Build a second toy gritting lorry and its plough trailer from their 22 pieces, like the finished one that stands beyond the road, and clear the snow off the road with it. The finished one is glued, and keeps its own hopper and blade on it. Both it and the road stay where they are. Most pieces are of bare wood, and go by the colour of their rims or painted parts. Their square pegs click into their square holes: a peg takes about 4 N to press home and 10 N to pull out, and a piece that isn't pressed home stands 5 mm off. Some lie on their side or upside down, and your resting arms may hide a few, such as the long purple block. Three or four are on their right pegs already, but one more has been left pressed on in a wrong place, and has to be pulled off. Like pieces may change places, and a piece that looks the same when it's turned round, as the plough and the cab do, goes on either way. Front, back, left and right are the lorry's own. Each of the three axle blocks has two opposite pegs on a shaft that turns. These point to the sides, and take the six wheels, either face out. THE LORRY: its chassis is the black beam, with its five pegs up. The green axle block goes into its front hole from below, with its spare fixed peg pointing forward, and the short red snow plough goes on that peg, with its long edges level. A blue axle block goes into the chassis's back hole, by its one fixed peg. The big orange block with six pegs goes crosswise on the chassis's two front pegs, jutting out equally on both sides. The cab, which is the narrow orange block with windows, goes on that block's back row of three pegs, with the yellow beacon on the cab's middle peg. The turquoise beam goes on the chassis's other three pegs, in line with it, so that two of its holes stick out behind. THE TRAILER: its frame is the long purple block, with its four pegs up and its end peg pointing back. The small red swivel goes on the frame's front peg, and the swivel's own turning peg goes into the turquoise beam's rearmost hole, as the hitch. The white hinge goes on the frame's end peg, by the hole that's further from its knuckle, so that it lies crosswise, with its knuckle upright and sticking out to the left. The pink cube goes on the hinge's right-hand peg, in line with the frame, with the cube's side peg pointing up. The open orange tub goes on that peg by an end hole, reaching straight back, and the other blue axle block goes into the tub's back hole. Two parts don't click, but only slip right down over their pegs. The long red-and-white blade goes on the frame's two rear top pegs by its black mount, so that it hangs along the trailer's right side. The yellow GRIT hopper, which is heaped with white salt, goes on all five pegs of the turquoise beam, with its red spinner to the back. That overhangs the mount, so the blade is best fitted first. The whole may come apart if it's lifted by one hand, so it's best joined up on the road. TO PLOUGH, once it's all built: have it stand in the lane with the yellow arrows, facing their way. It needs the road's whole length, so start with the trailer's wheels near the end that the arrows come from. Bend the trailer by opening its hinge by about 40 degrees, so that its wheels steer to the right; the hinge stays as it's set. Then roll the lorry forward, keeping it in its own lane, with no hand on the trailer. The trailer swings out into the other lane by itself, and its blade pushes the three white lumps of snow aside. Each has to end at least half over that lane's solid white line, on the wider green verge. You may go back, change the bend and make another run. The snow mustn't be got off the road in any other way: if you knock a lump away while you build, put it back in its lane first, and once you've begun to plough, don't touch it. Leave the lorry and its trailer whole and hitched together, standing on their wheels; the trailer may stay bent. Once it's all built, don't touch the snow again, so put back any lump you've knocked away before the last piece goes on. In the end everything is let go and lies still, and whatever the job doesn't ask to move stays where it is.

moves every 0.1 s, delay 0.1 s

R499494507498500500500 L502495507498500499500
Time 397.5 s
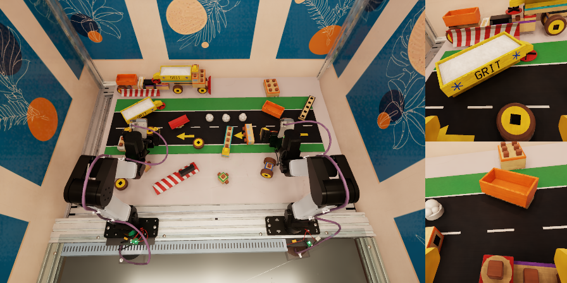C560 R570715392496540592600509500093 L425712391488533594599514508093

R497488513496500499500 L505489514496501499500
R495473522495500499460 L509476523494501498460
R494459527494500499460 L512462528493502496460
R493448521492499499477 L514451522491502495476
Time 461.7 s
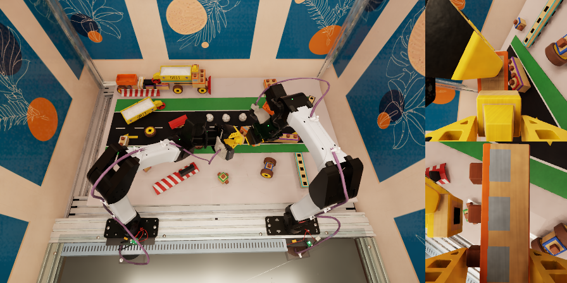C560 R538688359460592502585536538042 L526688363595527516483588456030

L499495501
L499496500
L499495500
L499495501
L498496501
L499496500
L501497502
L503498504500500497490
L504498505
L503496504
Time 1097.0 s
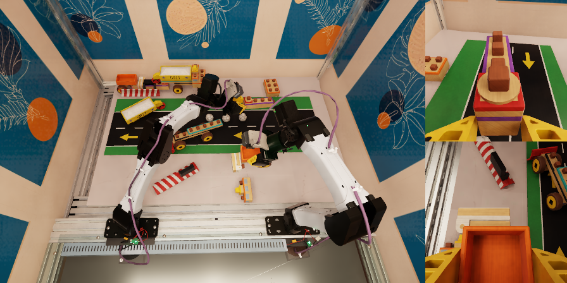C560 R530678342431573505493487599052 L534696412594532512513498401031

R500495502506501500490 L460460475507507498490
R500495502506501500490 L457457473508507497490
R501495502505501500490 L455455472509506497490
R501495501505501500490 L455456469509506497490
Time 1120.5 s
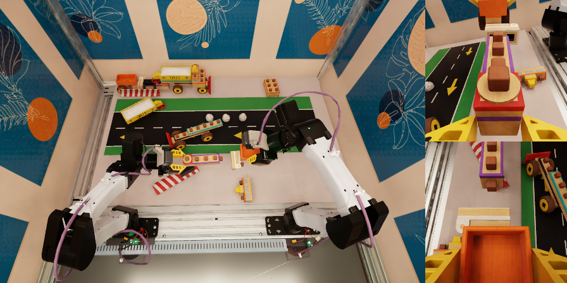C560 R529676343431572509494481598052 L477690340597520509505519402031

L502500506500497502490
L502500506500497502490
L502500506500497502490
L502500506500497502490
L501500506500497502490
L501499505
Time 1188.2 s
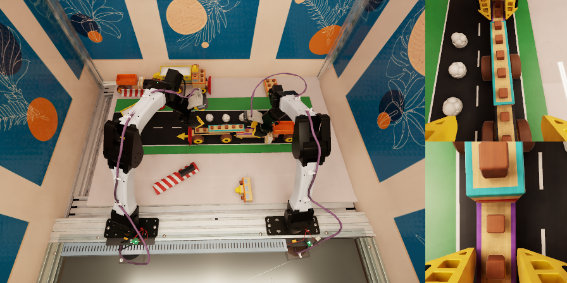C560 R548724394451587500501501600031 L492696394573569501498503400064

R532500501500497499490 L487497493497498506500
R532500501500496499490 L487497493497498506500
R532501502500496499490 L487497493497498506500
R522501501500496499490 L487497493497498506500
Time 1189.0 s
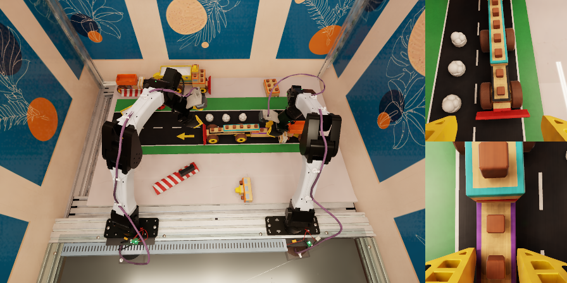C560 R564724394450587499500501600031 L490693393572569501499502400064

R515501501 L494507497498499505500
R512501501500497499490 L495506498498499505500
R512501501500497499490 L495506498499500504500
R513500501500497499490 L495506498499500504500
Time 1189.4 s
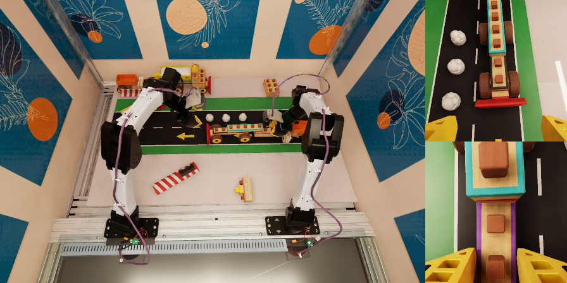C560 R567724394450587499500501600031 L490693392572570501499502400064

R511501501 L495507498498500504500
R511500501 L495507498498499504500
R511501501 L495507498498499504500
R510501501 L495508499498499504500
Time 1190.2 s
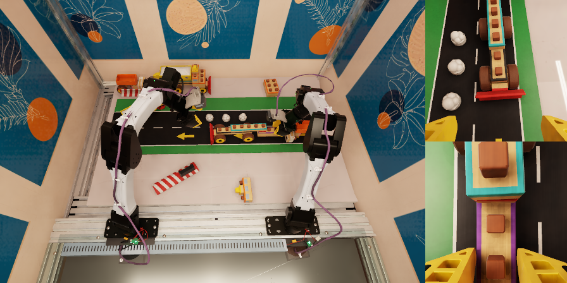C560 R570724395450587498499501600031 L489693392572570501499502400064

R504501500 L496507499498499503500
R504500501 L497506499
R504500500 L498505499
R503501500 L499505499
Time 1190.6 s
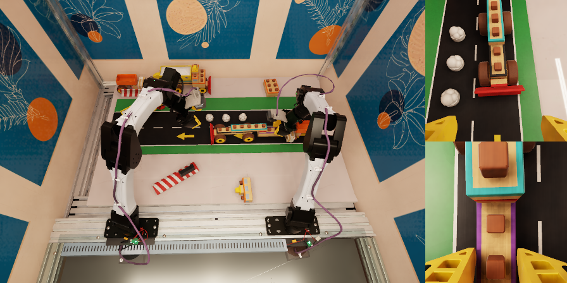C560 R571724395450587498499501600031 L489694392570571501500501400064

R503501500 L499504499
R503501500 L499504499
R503501500 L499504499
R503501500 L499504499
R503501500 L499504499
R503501500 L499504499
R502501500 L500504499
R502501500 L500504499
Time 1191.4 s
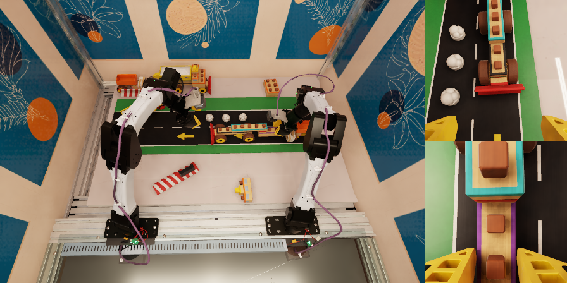C560 R571724395450587498498501600031 L488694392570571501500501400064

L500504499
L500504499
L500504499
L500504499
L500503499
L500503499
L500503499
L500503499
L500503499
R500501500500500499536 L500503499
R500501500500500499536 L500503499
R500501500500500499529 L500503499
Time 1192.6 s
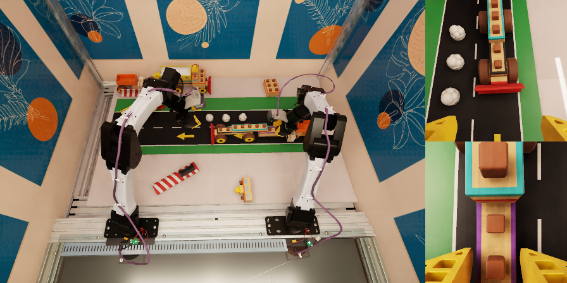C560 R571724395450587498497501600065 L488694392570572501500501400064

L500503499
L500503499
L500503499
L500503499
R505493500 L500503500
R509485500 L500502500
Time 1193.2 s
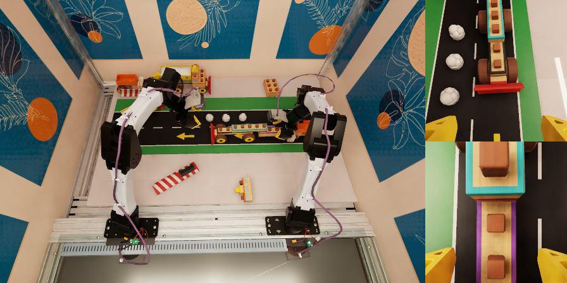C560 R572724395451587498497501600065 L488694392570572500500501400064

R514474502500502500500
R519468501500503499500
R517473504499508497527
R513480507499512495527
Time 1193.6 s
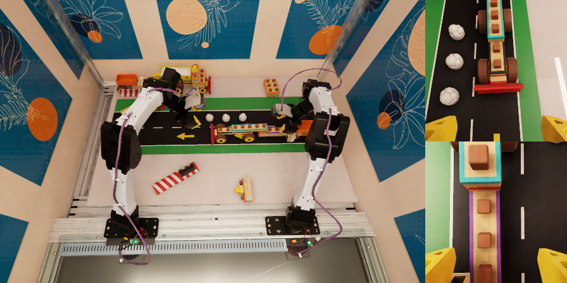C560 R577715399453588503500496600079 L488694392570572500500501400064

R507486513500517494514
R506487519502522494500
R506484528506525494500
R504480534509526493500
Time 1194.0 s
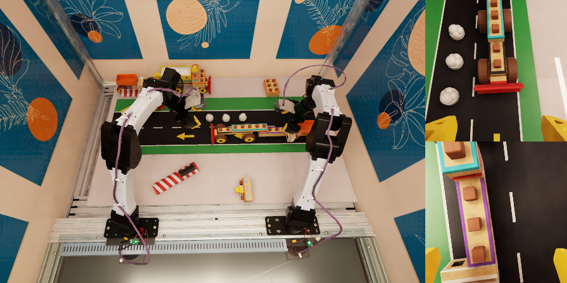C560 R580715402458591508517499599092 L488694392570572500500501400064

R502476537512527494500
R502472539513527495500
R503469540515528497500
R504468539516529498500
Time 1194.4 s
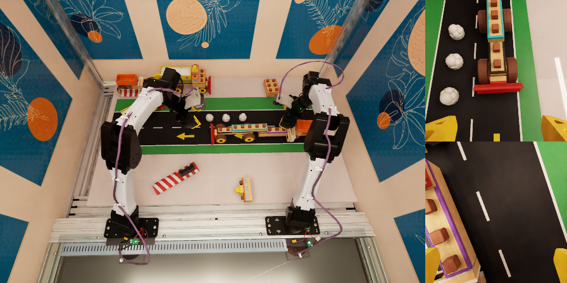C560 R580715410467592519539496592092 L488694392570572500500501400064

R503467540516529499500
R502468539516529500500
R501471539516528502500
R501473539516528503500
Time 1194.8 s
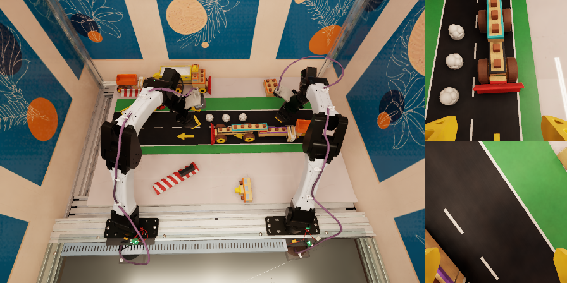C560 R581713419474591532561489578092 L488694392570572500500501400064

R501476539515528504500
R501478539515528505500
R500483539515528507500
R500488539515528508500
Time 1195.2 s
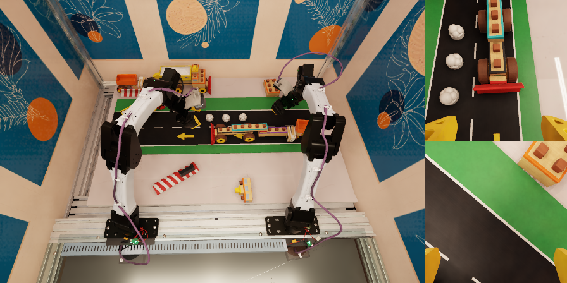C560 R581711427481588544579487560092 L488694392570572500500501400064

R500495538514528509500
R499500538513528509500
R499505539512527510500
R499509538511527511500
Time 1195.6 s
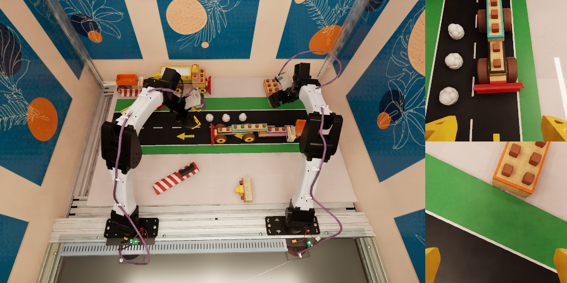C560 R580712435487583554592490537092 L488695392570572500500500400064

R499511536511526512500
R499507535512524511500
R499500530512518508500
R499499528511513505500
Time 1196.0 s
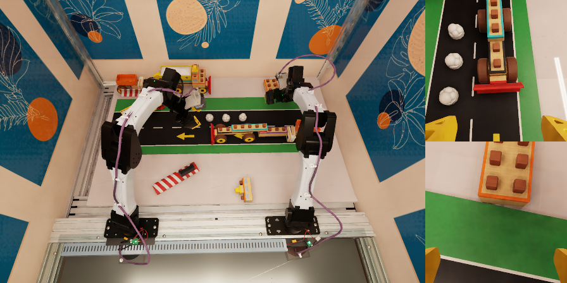C560 R579718441491581559598499517092 L488695392570572500500500400064

R500499526510509503500
R500499525510507502500
R500495526510506501500
R499489526511505501500
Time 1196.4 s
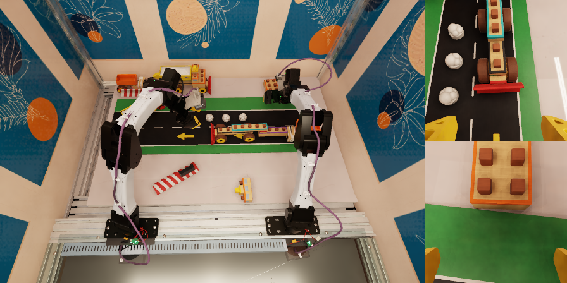C560 R579724443492581558599502511092 L488695392570572500500500400064

R498486527512504500500
R498487526512503500500
R499488523511502500500
R499488521510502500500
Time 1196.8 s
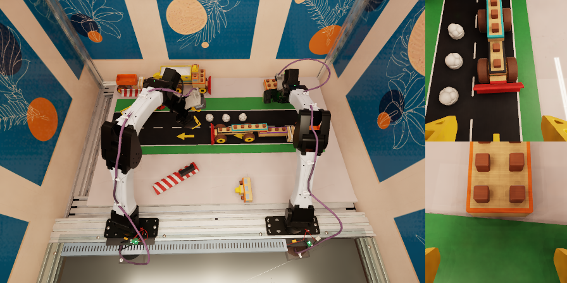C560 R579725445493580560599502510092 L488695392570572500500500400064

R499487521510502500500
R499485521510502500500
R499485520510502500500
R499485518510502500500
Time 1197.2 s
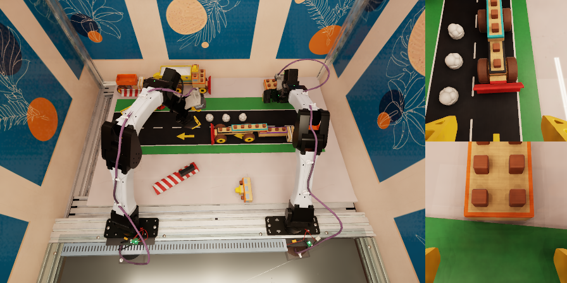C560 R579725446493580560599502510092 L488695392570572500500500400064

R499485517509502500500
R499486517509502499500
R499486517509502499500
R499486516509502500500
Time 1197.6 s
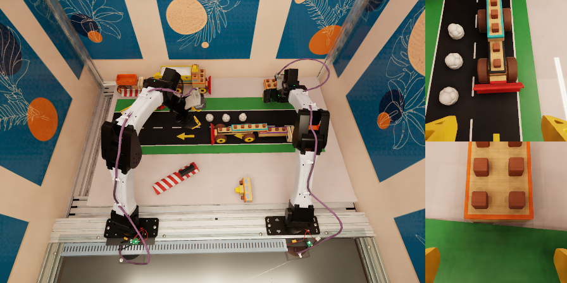C560 R579725447493579560600502510092 L488695392570572500500500400064

R499486516509502500500
R499486516509502500500
R499486516509502500500
R499486516509502500500
R499487515509502499500
R499489513507501499500
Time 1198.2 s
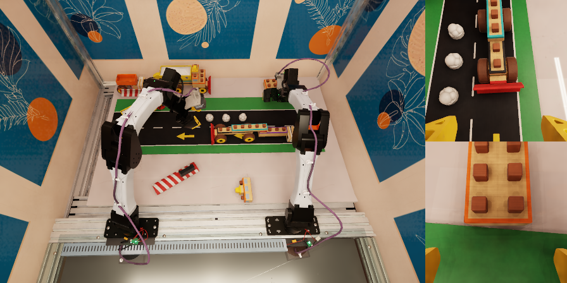C560 R579724448493577563600502509092 L488695392570572500500500400064

R500492509505501499500
R501494507504501500500
R501495506503501500500
R501496505503500500500
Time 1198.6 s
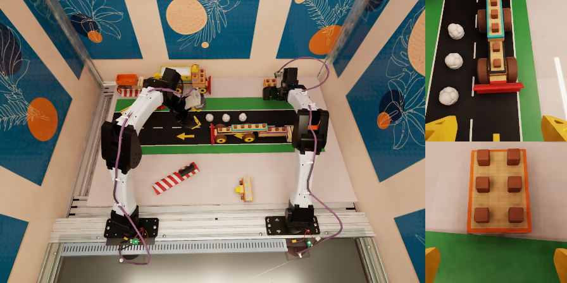C560 R579723449494576564600501508092 L488695392570572500500500400064

R501496505
R501496504
R501496504
R501496504
R501496504
R501496504
R501497504
R501498503
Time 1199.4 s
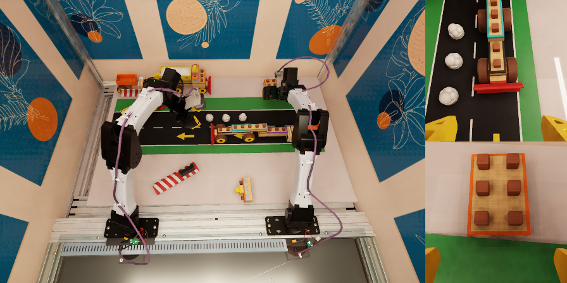C560 R579722450494575566600501508092 L488695392570572500500500400064

hold
hold
hold
R501506506503500500500
R500512511505500500500
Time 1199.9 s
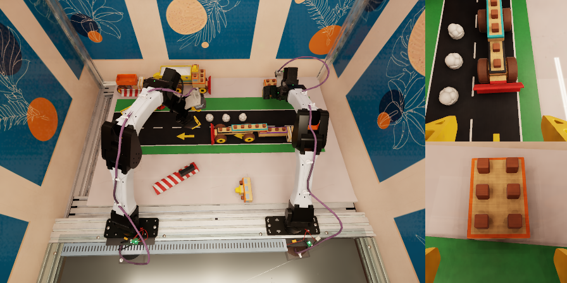C560 R579722451494574567600501508092 L488695392570572500500500400064

R500513510505500500500
R500515509
R499514508
R499513507
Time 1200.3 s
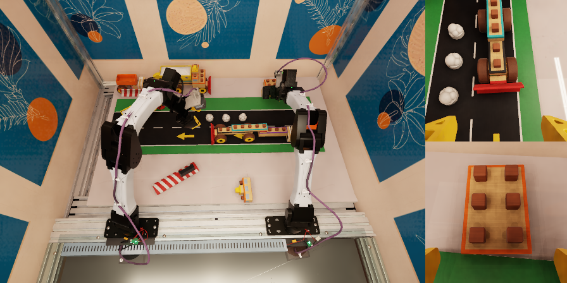C560 R579726454494571570600500508092 L488695392570572500500500400064

R498509508
R498504508
R498501509
R498502507
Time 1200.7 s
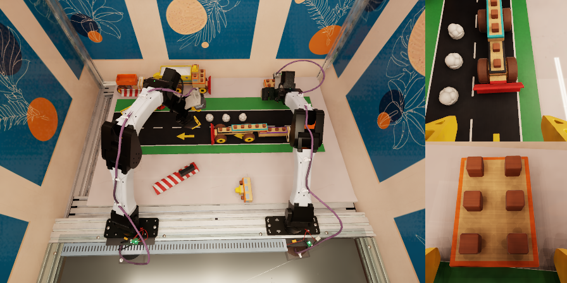C560 R579729457494571570600500508092 L488695392570572500500500400064

R497504506
R497506504
R497505503
R497504500
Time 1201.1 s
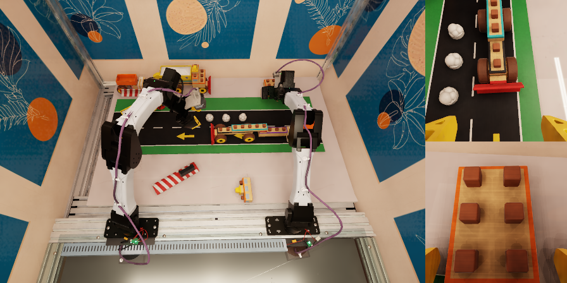C560 R579730459494570571600500508092 L488695392570572500500500400064

R497502499
R497502498
R497502498
R496501499
R497501498
R497501499
R497502498
R497502498
R497502498
R496502498
R497502498
R497502498
R497502498
R497502498
R497502498
R497502498
R497502498
R497502498
R497502498
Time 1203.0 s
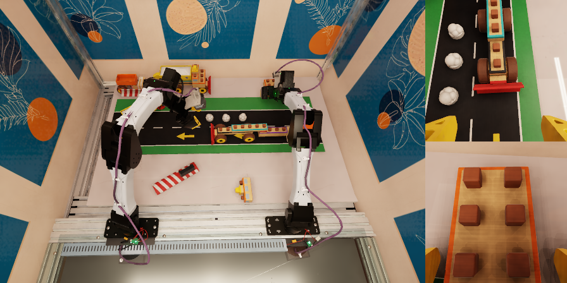C560 R579730459494570571600500509092 L488695392570572500500500400064

R498502498
R500502498
R501502498
R502502498
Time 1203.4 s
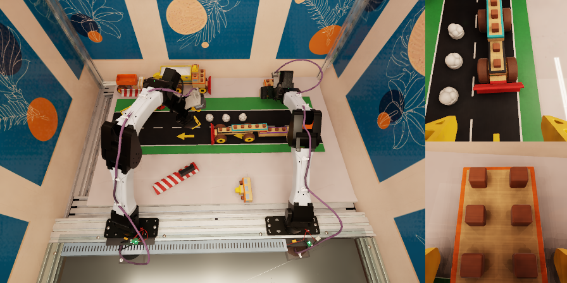C560 R578730459493571571600500509092 L488695392570572500500500400064

R501502499499500500460
R501502499499500500460
R502501499499500500460
R501501499499500500460
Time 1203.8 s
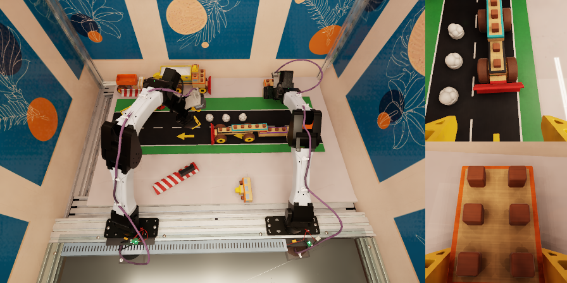C560 R578730459494571571600500509063 L488695392570572500500500400064

R501501499499500500460
R501502499499500500460
R501501499
R501502499
R501502499
R501502499
R501502499
R501502499
R501502499
R501502499
R501502499
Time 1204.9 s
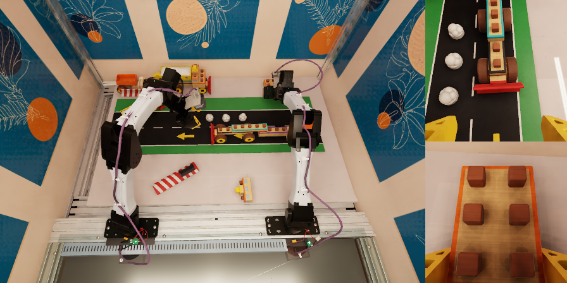C560 R578730459494571570600500509063 L488695392570572500500500400064

R502502499
R501502499
R501502499
R501501499
R502501499
R502502499
R502502499
R502502499
R502502499
R502502499
R501501499
R501502499
R500502499
R501502499
R500502499
hold
R500492499 L493500500501498500500
R501483499 L485500501500496500500
R492473496 L473500501500494501500
R484465494500500500490 L465497500501492500500
R471461490 L466493497503492500500
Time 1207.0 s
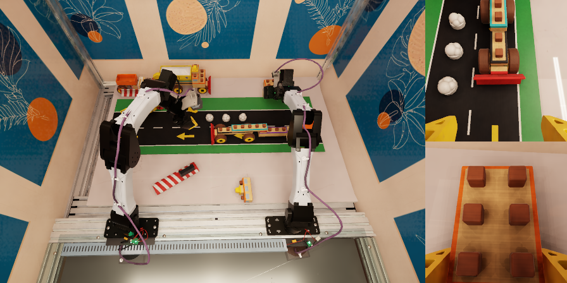C560 R578729458494573568600500508063 L481699393568573500506495400064

R460457485501500501490 L471486496506493499500
R453455481 L477482498508495499500
R453451478502500501490 L482484499508496499500
R458449478504502501490 L483487499507496499500
